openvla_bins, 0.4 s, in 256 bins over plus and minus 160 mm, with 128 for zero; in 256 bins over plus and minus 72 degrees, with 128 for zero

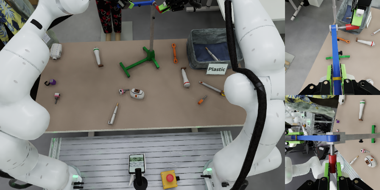R 86 -372 935, -86 37 36, 44 17 88, 14. L -54 -379 899, 59 4 80, 49 77 -40, 17. Camera 1093, -1 -45 -89

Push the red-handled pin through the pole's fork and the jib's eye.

124 122 131 128 128 128 0 128 129 128 128 128 128 0
